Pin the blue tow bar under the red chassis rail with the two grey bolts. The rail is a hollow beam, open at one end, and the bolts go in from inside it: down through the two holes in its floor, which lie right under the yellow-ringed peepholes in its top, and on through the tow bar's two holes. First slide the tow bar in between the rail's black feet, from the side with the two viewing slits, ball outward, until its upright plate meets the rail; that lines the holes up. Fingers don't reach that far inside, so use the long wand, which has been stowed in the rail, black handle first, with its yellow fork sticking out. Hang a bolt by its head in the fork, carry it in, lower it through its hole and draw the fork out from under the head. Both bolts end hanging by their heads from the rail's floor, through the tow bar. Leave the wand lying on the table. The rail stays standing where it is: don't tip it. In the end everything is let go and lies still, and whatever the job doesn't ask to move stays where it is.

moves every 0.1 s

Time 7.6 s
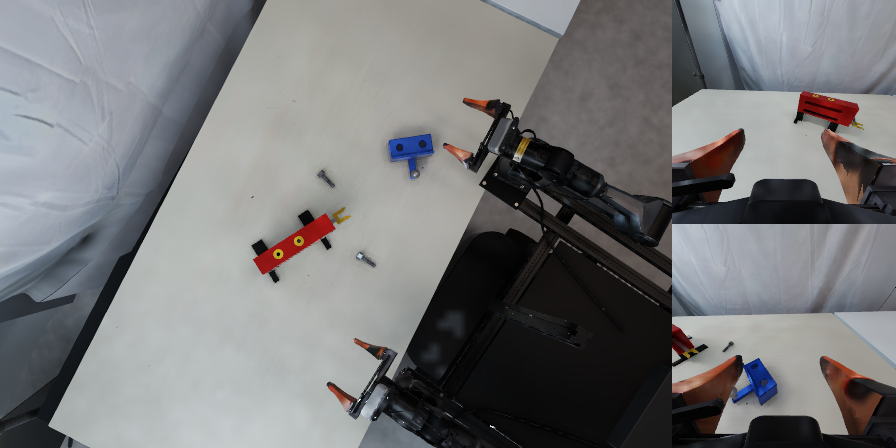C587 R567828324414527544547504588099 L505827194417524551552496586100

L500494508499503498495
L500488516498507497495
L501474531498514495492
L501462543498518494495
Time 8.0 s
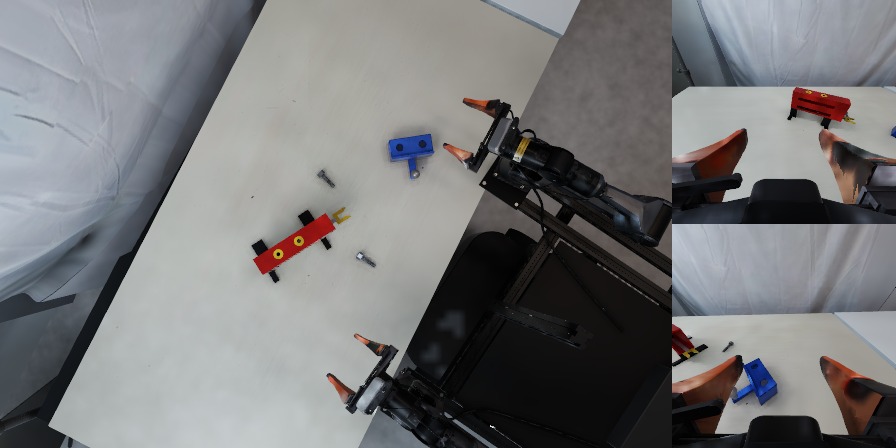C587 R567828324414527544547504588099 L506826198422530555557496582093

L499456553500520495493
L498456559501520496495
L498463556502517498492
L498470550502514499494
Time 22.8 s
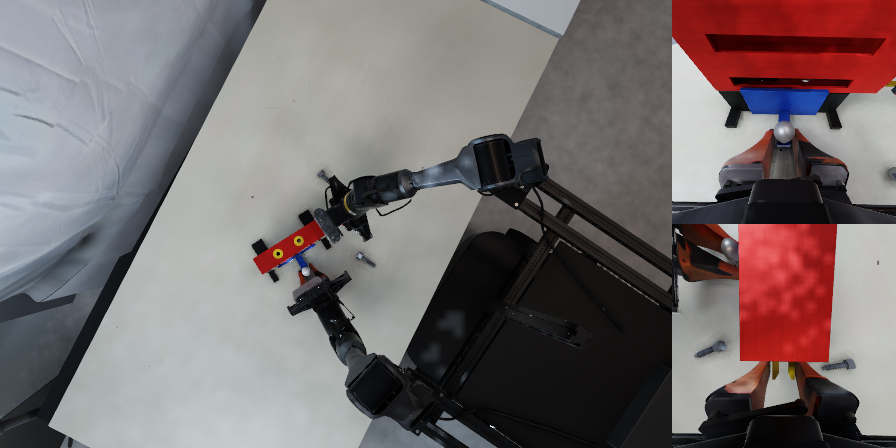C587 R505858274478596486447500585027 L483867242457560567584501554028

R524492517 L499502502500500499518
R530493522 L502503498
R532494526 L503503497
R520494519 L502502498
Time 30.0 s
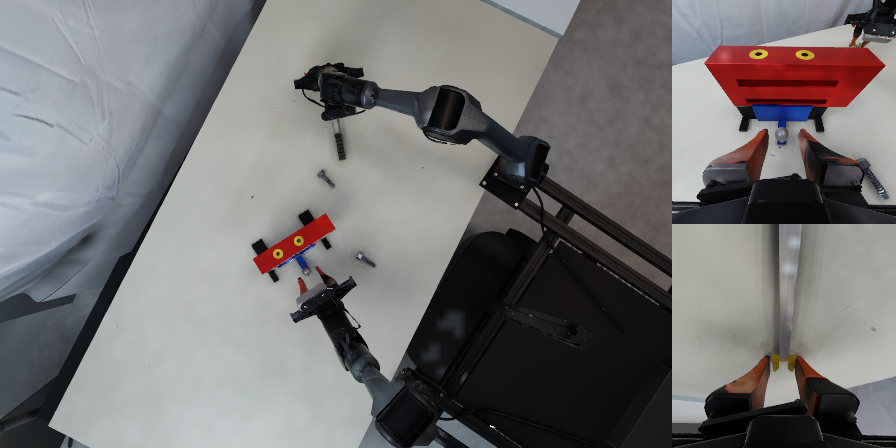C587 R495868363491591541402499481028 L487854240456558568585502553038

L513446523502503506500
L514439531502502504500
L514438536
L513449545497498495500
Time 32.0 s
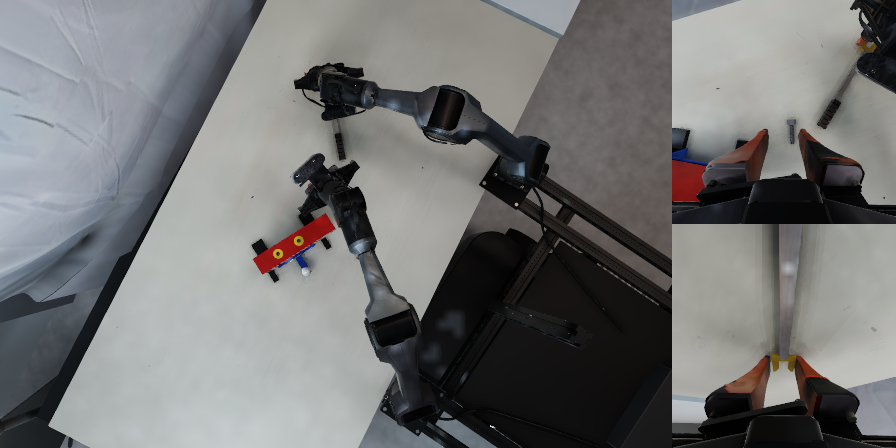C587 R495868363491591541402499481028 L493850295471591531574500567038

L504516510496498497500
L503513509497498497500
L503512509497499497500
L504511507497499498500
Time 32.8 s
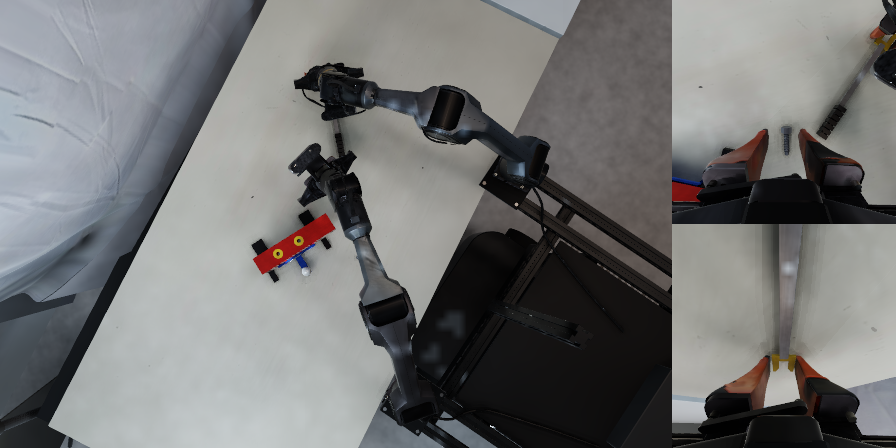C587 R495868363491591541402499481028 L492856300474593527572500569038

L504507504
L505505502
L505503501
L505502501
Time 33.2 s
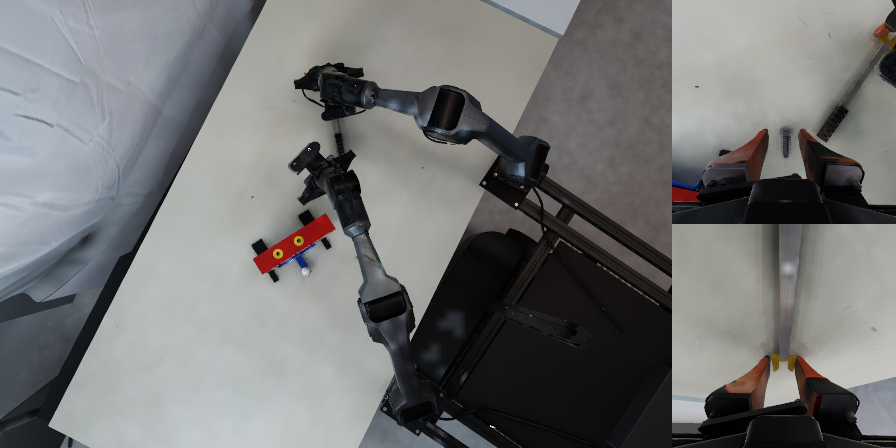C587 R495868363491591541402499481028 L492857300474593526572501570038

L505502501
L505502500
L505502500
L503501500
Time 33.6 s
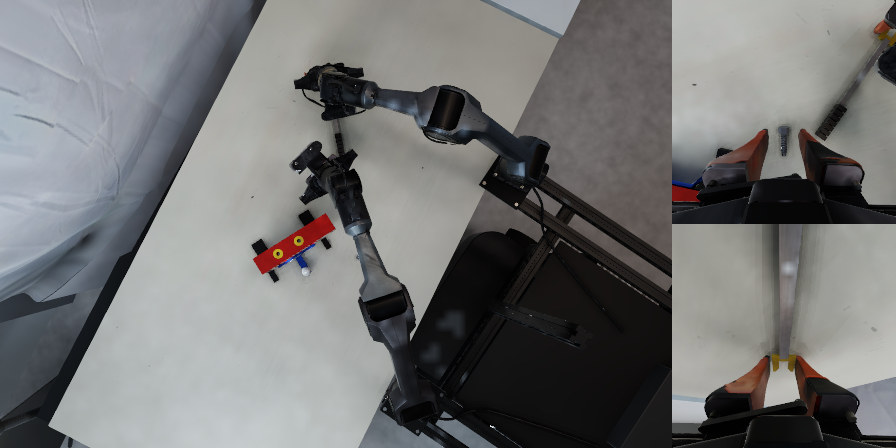C587 R495868363491591541402499481028 L493858300475593525572501570038

hold
hold
hold
hold
R500500500500500500518 L499505500
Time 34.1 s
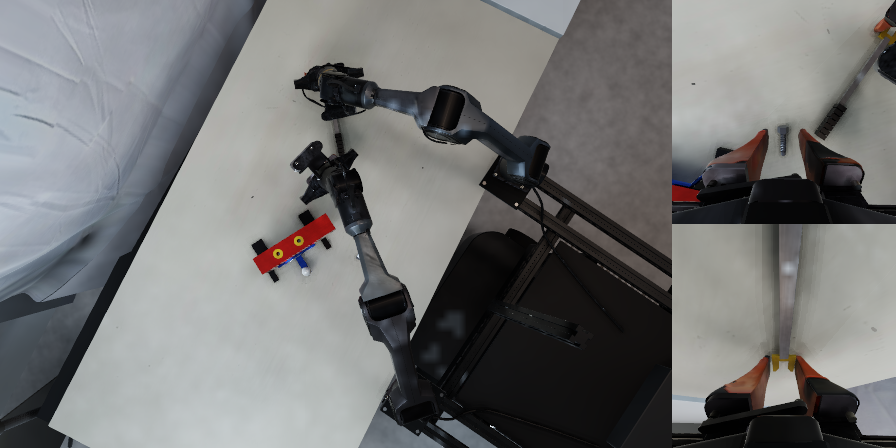C587 R495868363491591541402499481029 L493858301475594525572501570038

R500500500500500500518 L499510501
R500500500500500500514 L498520502
L498529503500499500500
R500492500 L498530502
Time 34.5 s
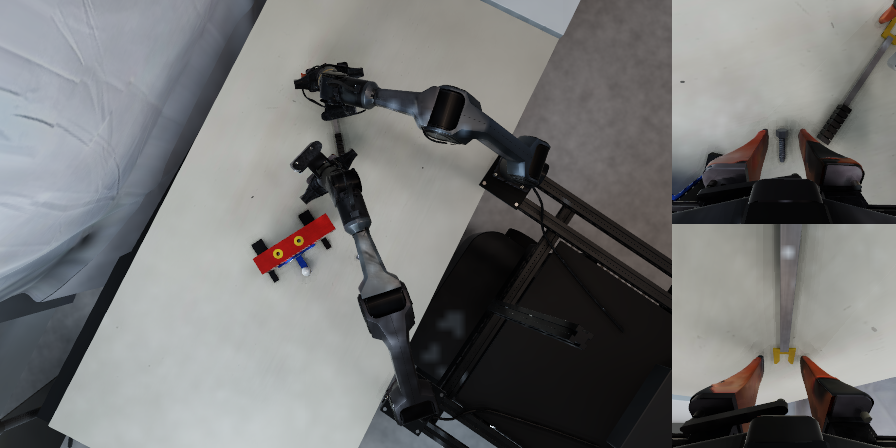C587 R495868363491591541402499481044 L493863301475594525571500570038

R500484500 L499527502
R500477500 L499517501
R500471499 L499508501
R500477499497519511500 L499503500
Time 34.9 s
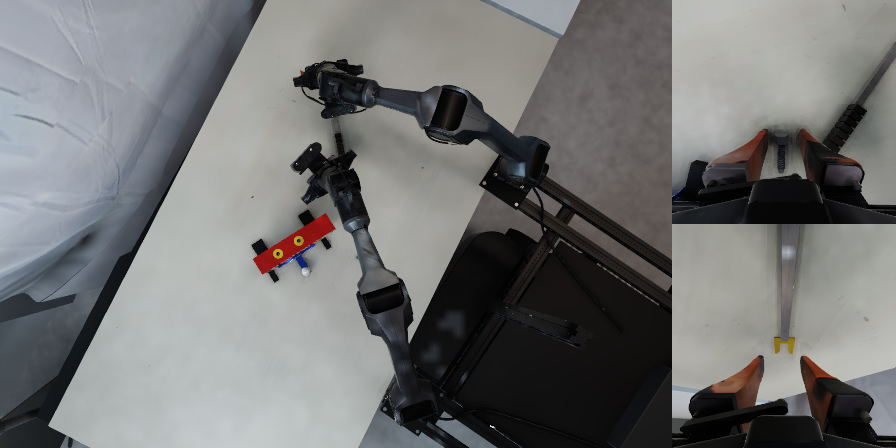C587 R495863364492590542402499482044 L493868302476594524571500571038

R500485498495539520500 L499502500
R500492498493555527500 L499502500500500501470
R500496498491560529500 L499502500500500501470
R501497498491561529500 L499502499500500501484
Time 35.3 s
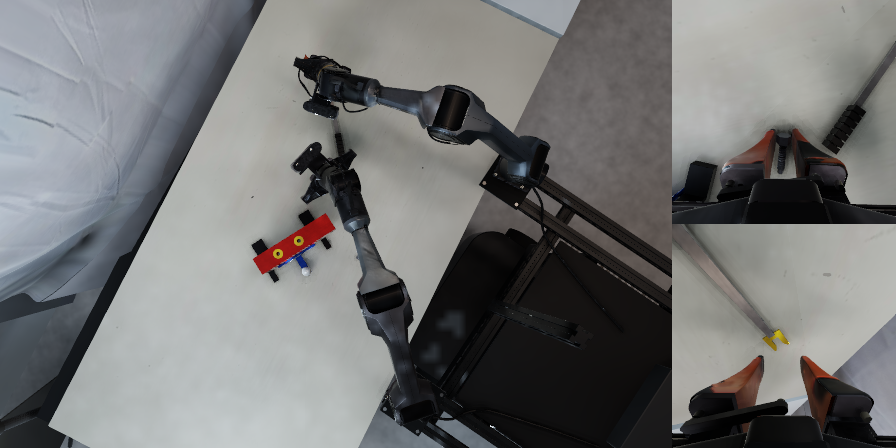C587 R495861364491590542411474537044 L493868302475594525570500571019

R501497497491562529500 L499502499500500500491
R501497497491561529500 L500487499501501500491
R501497497492560529500 L500472498502501500491
R500497497494542521500 L500472499
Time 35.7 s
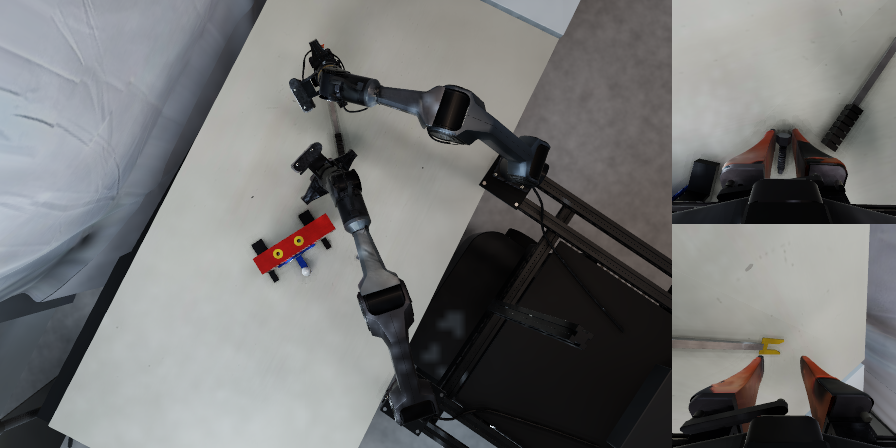C587 R495861364491590542464458583044 L493866302475593525571500571019

R500497497494541520500 L502462499509503500490
R501497496494543521500 L504456498515505499490
R501497496494538518500 L503460499515504499490
R500498496494543521500 L502457500519504501490
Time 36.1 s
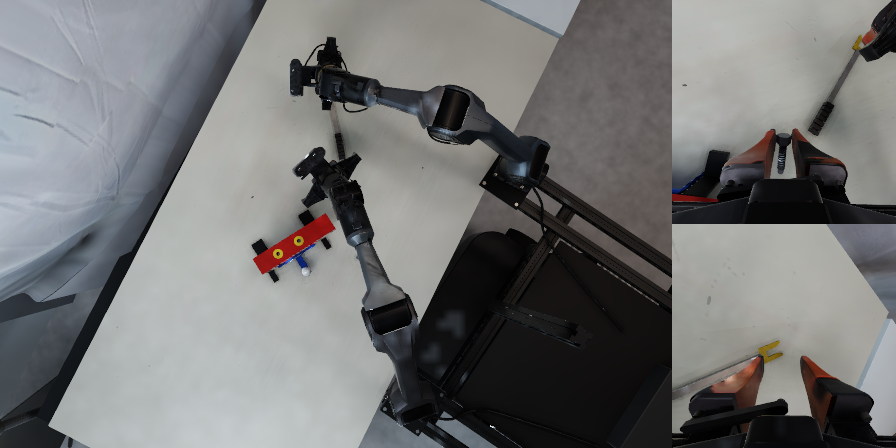C587 R495861364491590542512459590044 L495855300477590537574492567019

R501497496493549523500 L503455499522504502490
R500497496492558528500 L504453496525503503490
R500498496492560529500 L504452496526502505490
R499497496492561530500 L504455493526501507490
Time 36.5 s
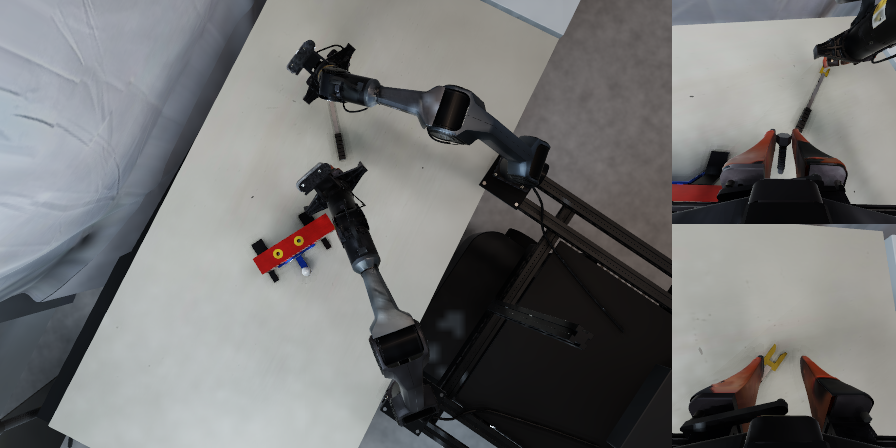C587 R495861364491590542565473571044 L497845299477580556577480561019

R499497496492560530500 L504458491526500508490
R501497485494541520500 L505463488525498510490
R503498475497522511500 L505467485525497512490
R507498463499508504500 L506474485521496513490
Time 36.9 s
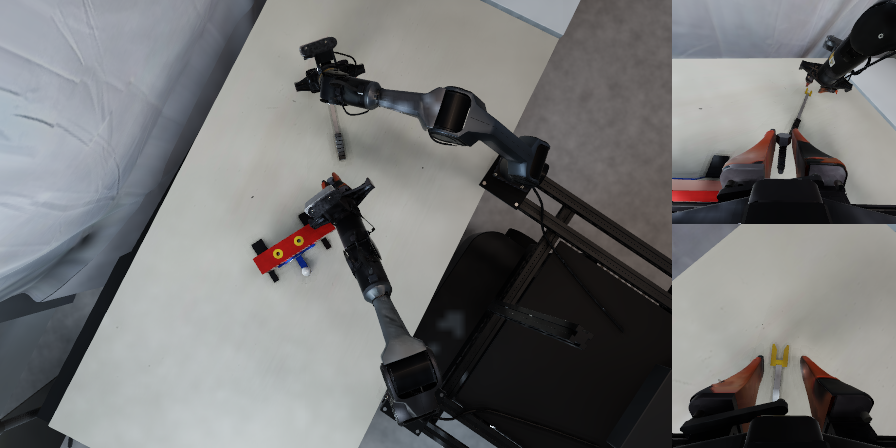C587 R496861361492591542596496526044 L500836293468558575579472555019

R508497455501503502500 L507479486517496513490
R507496453502502503500 L506482485515495513490
R504496467501501503500 L502485490510496509490
R504496468501501503500 L503490489508496510490
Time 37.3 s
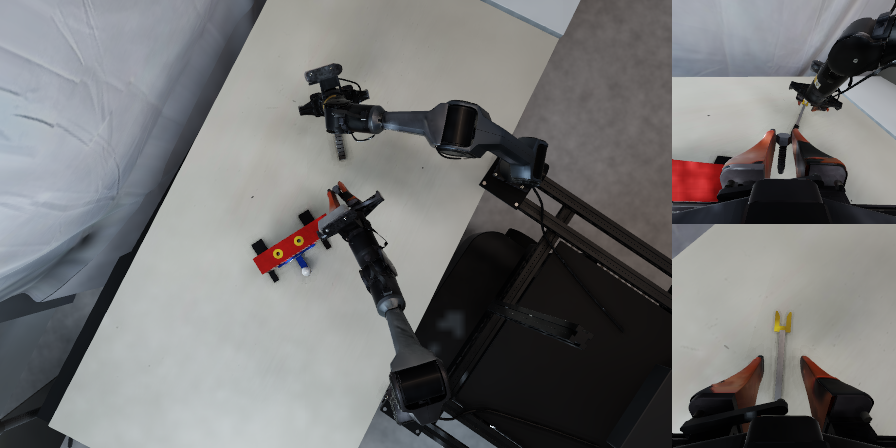C587 R498861348492590543597497524044 L502833288460543581580474554019

R506496465501501503500 L505494485507496512490
R508497459502502503500 L507497481507495514490
R505497468 L504495486506496510490
R505497468 L502497486504496511490
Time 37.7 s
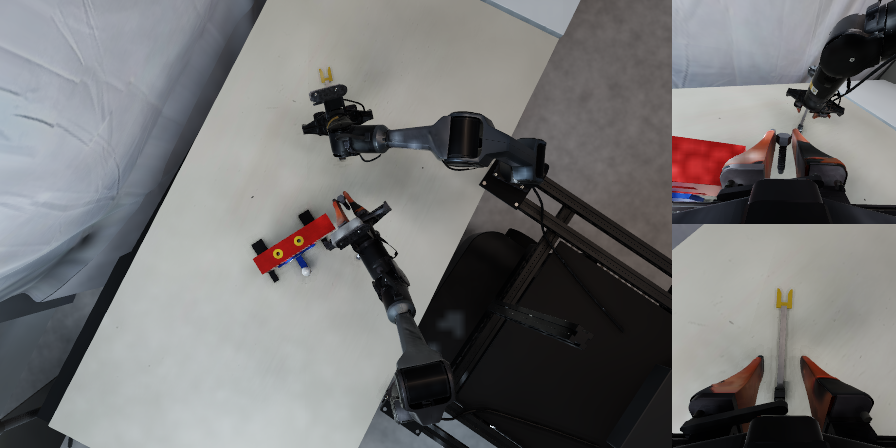C587 R500861337491589545597498522044 L505835283452534581581482555019

R507497469501501502500 L502500486503496511490
R508497468 L504503485502496512490
R507497470501502502500 L503505487501496510490
R506497478 L501505490500496508490
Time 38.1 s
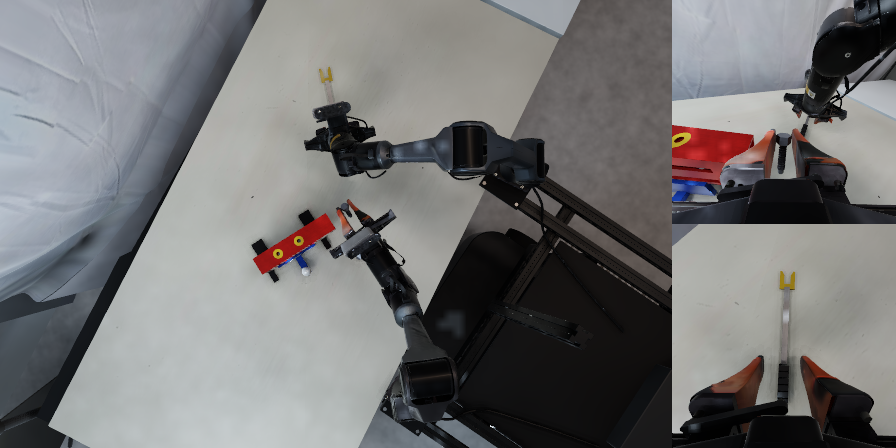C587 R501861327489589545598501522044 L507836279447526580581490557019

R507497483 L500504492499497506490
R507497486 L499504493499497506490
R507498487 L499505493499498505490
R507497489 L499504494499498504490
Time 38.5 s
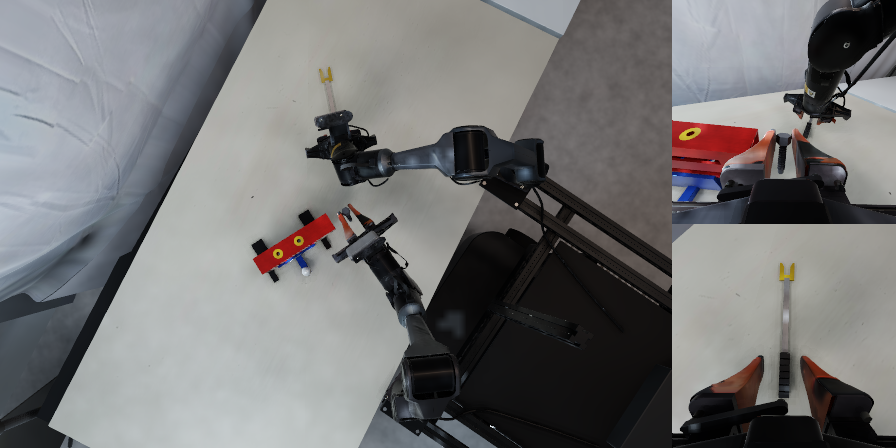C587 R502861323489588545598501520044 L507837276444524579581496558019

R507497489 L499504495499498504490
R507497490501501499500 L500504495499498504490
R507498490 L500504495499498504490
R506498491 L499503496500498503490
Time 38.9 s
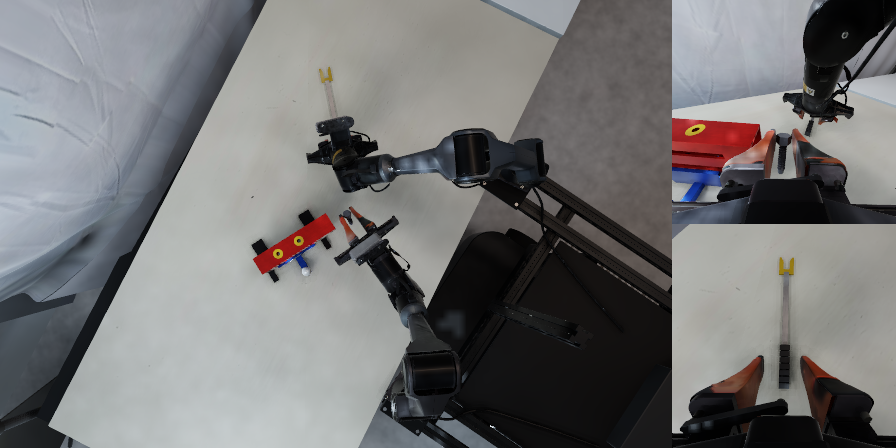C587 R502861320490588546598501520044 L508839275443522579581499559019

R505498494 L498502497
R505498497 L498501498
R505498498 L498500499
R505498499 L498500499
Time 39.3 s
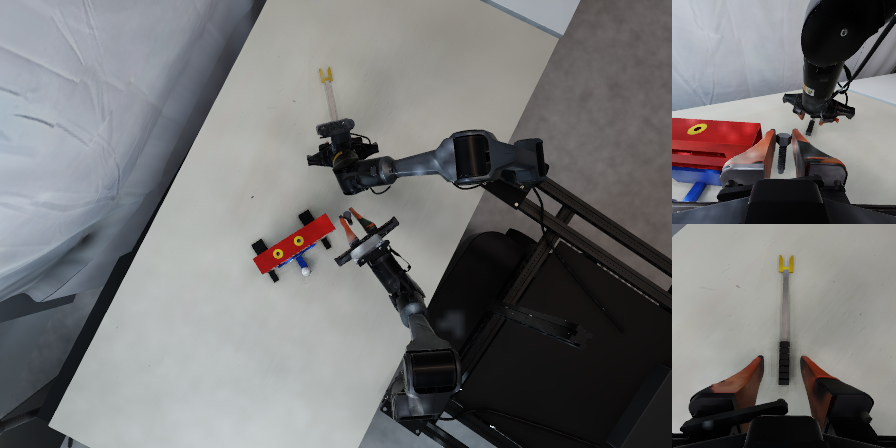C587 R503861319490588546598501520044 L508839274442521579581500559019

R504498499 L498500499
R502498499
hold
hold
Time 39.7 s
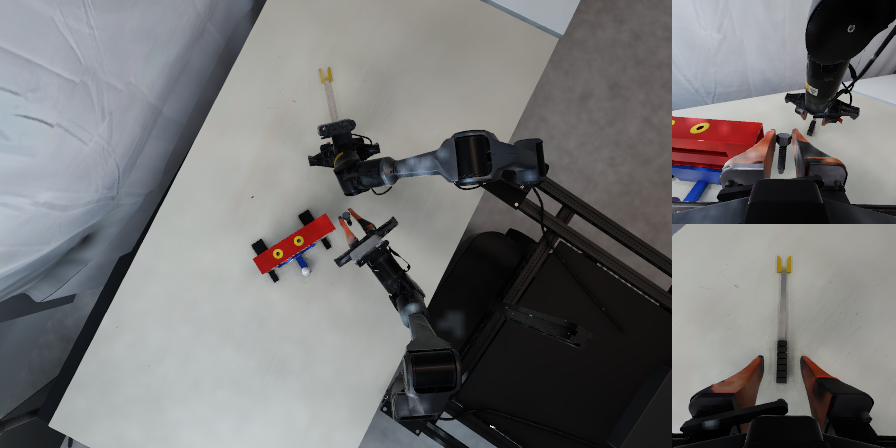C587 R504860319490588546598500519044 L507839274441521578580500560019

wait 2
R500504502
R499508503
R498517505501501501500
R496525506
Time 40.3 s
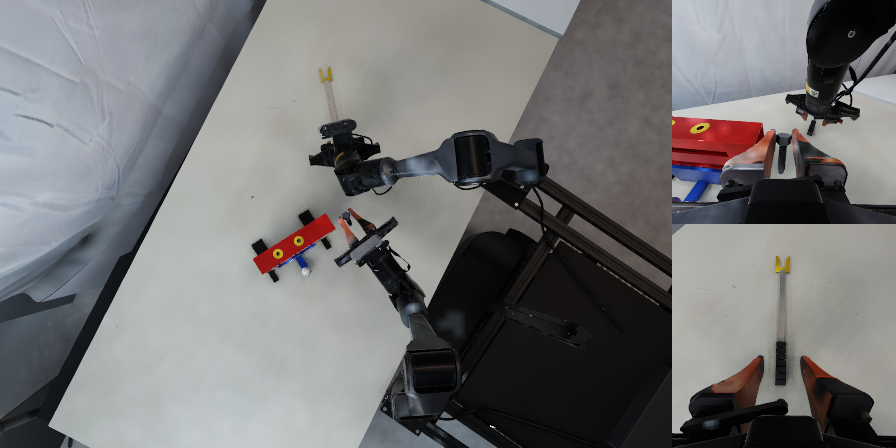C587 R504862320490588547598501519044 L507839274441521578580500560019

R497527507
R497525507
R498517506
R498511504
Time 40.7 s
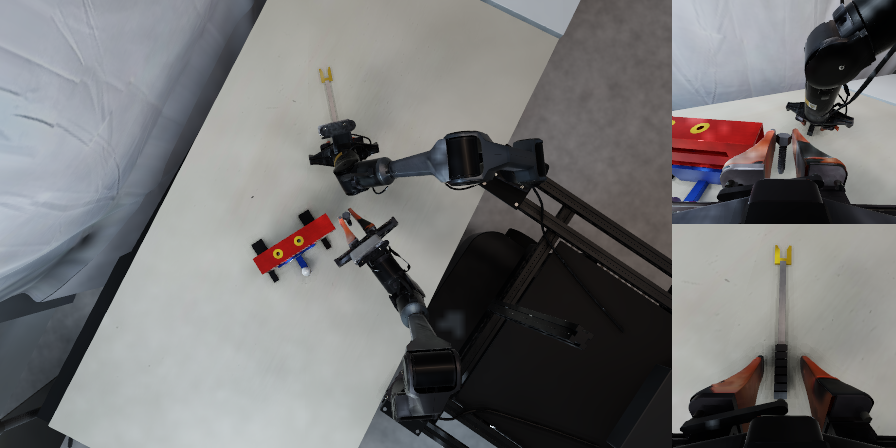C587 R504867321490587548598501519044 L507839274441521578580500560019

R498507503
R499506502
R499506502499500500460
R499505502499500500460
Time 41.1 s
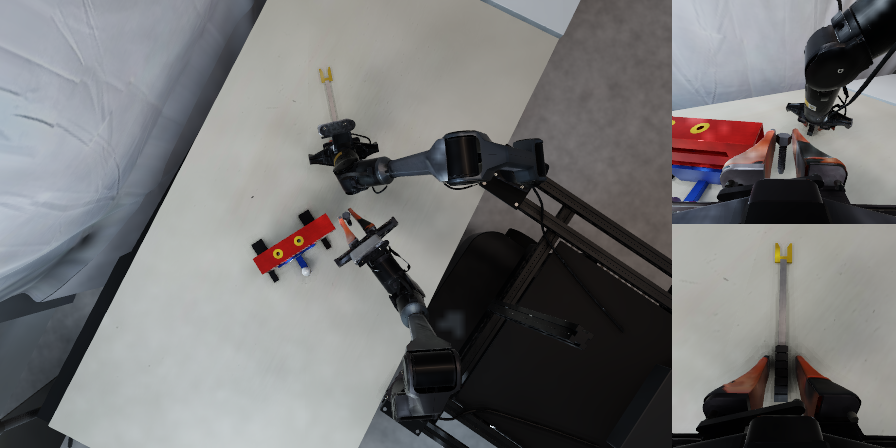C587 R503868321490587547598501519023 L507839274441521578580500560019

R499503501499500500471
R500502501500500500485
R500502500500500500485
R500501500500500500485
R502489499499498500490
R504476498499495500490
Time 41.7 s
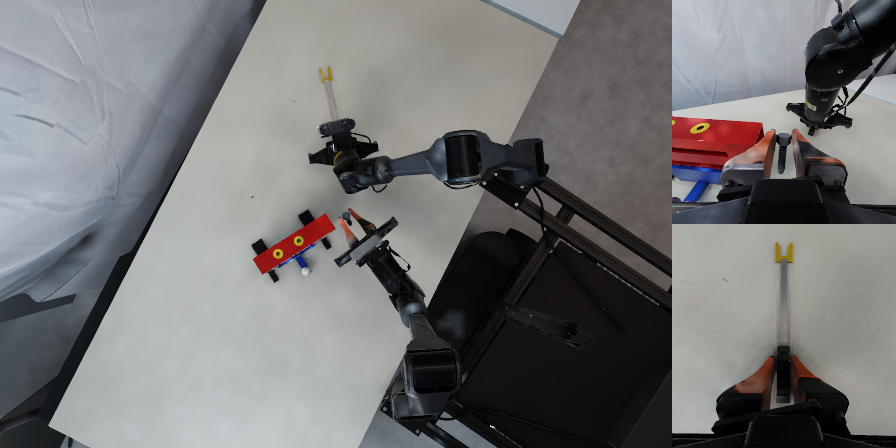C587 R504868322490588547598501520016 L507839274441521578580500560019

R510472496498488501490
R514471493497481502490
R516475492496477503490
R516478491496476504490
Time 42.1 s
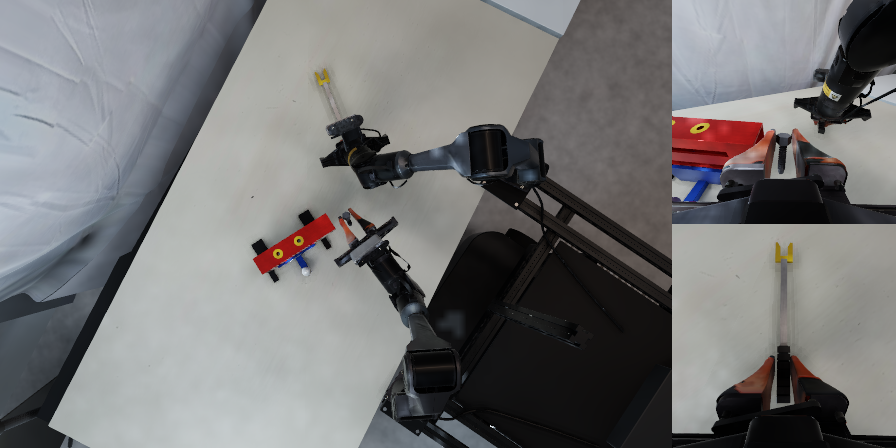C587 R509861320480589541592502538016 L507839274441521578580500560019

R516479490496475504490
R515479490496475504490
R515481490496475504490
R515481489496475504490
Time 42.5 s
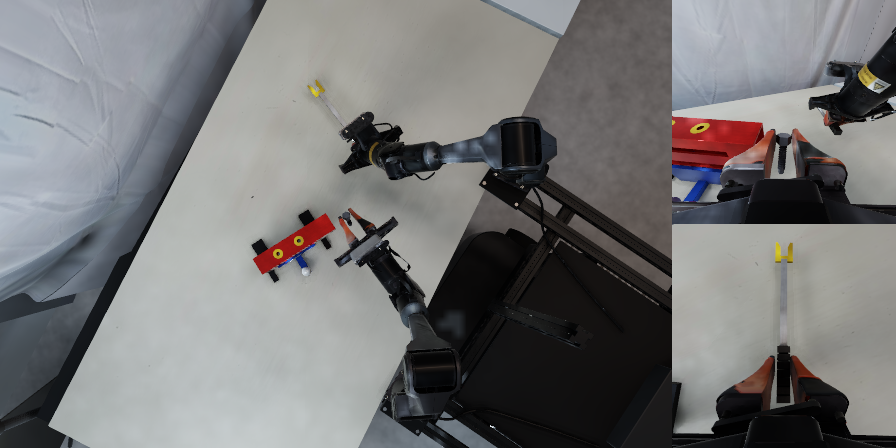C587 R515856318469590530579507562016 L507839274441521578580500560019

R516482489496475505490
R516483489496475505490
R515483489496475505490
R514484489496474505490
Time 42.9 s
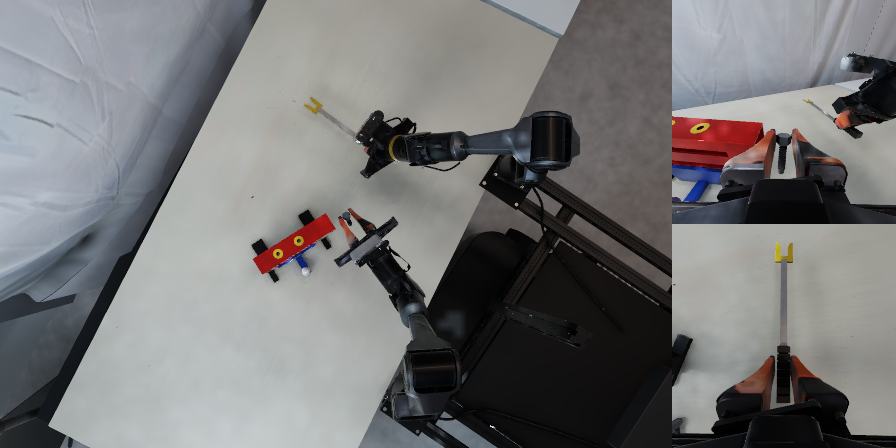C587 R522853315461591516559512580016 L507839274441521578580500560019

R514485489496474505490
R515485489496474505490
R515485489496474506490
R515486488496474506490
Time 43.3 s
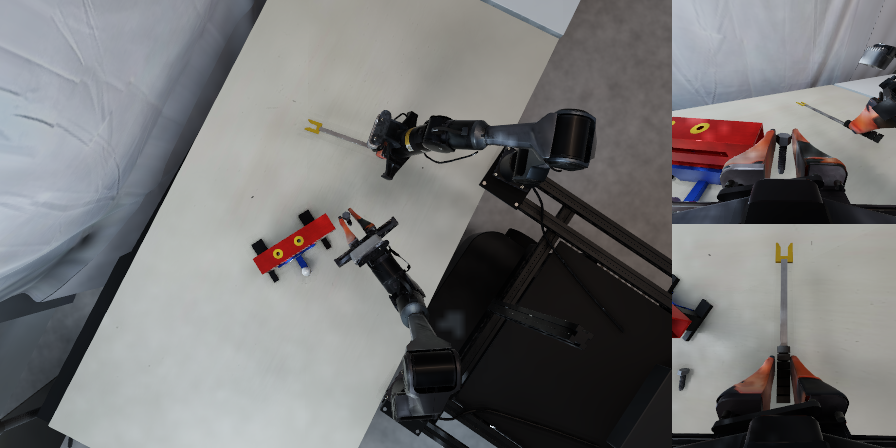C587 R528850312456590499534518592016 L507839274441521578580500560019

R516488488496474505490
R517489487496474505490
R517490487496474505490
R518490487495474505490
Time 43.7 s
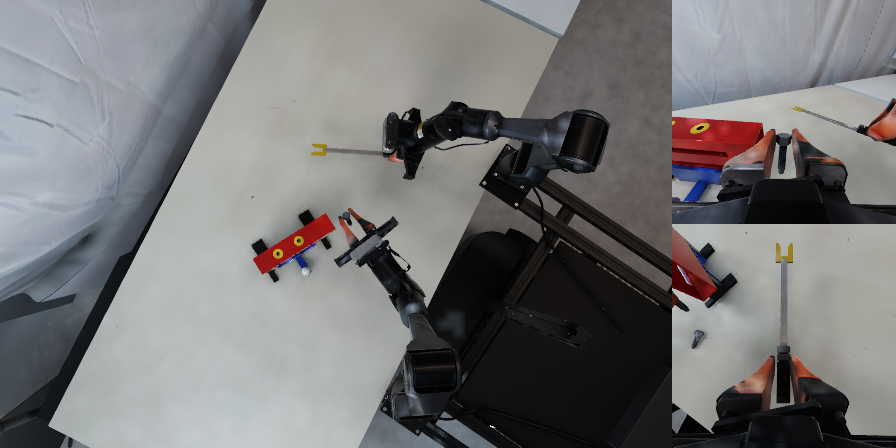C587 R535849310456588482507523597016 L507839274441521578580500560019

R518491487495474505490
R518492486495474505490
R518493485495474505490
R518493486496475505490
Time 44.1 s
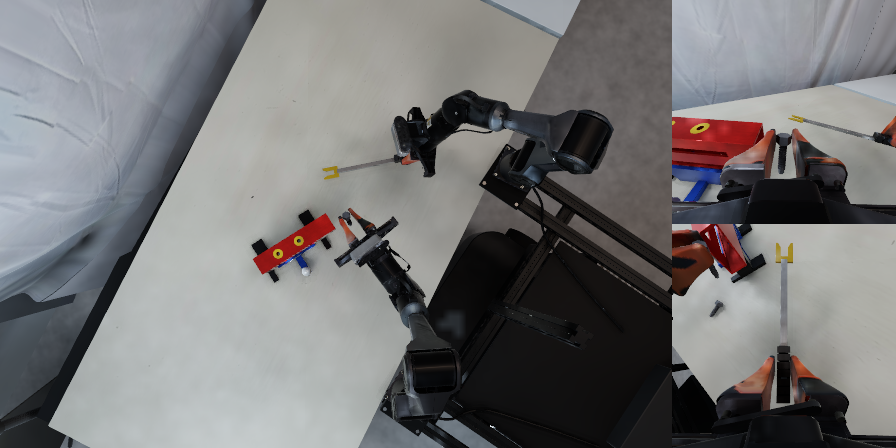C587 R541848307460585467480527594016 L507839274441521578580500560019

R512494489496482504490
R510495490496484503490
R509496490496486502490
R509497491496487502490
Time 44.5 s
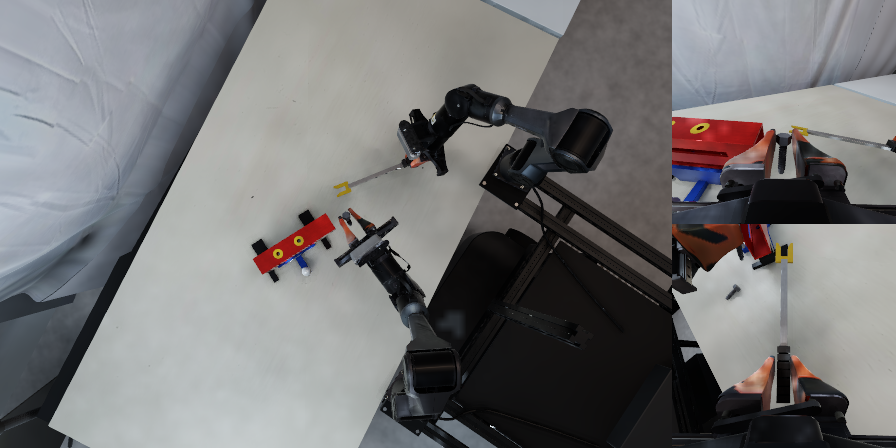C587 R545848305464584458464529589016 L507839274441521578580500560019

R508497492497488503490
R505496494498491502490
R505497493497491502490
R507497493497490501490
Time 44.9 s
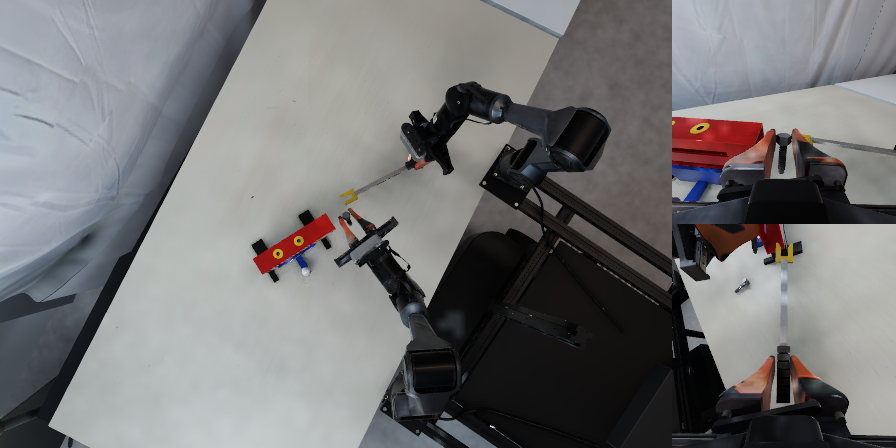C587 R547848304467583454456530585016 L507839274441521578580500560019

R507497493497489502490
R505497494498492502490
R502496495498495502490
R500496496498497501490
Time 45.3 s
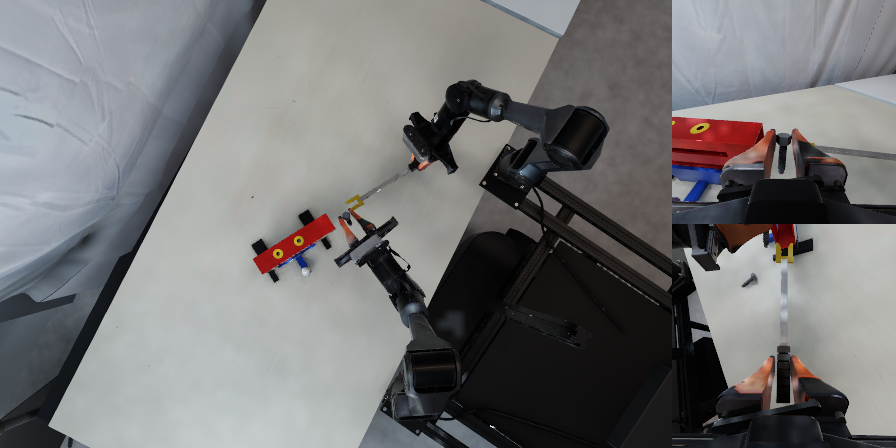C587 R549848303470582451450530581016 L507839274441521578580500560019

R500496496498497501490
R500496496
R499496496
R499496497
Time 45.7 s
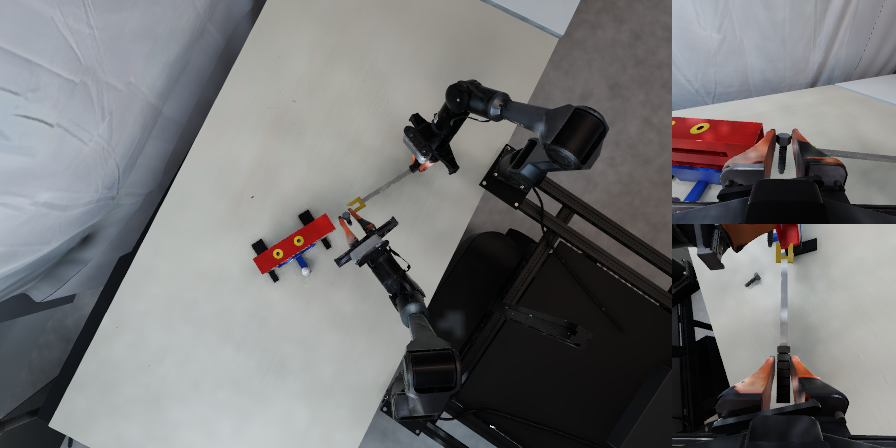C587 R549848303471581450449531580016 L507839274441521578580500560019

R498497499
R498497500
R498498500
hold
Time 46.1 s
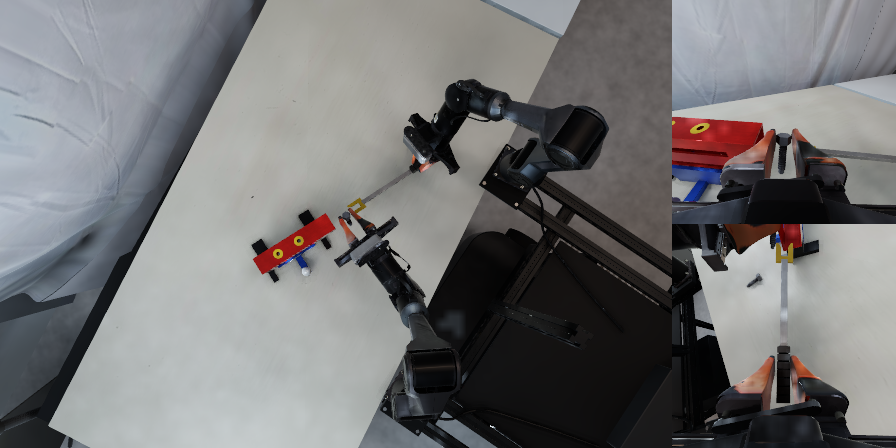C587 R549847302471581449448531579016 L507839274441521578580500560019

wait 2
L499504504
L499508508
L501511513
L504511516
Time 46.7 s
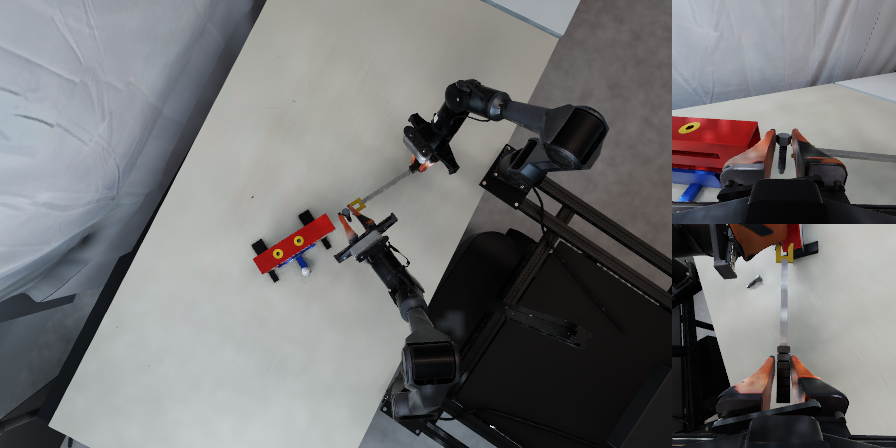C587 R549847302470581449448531579016 L507842277441521578580501560019

L512508515
L516505513
L515505508
L511505505
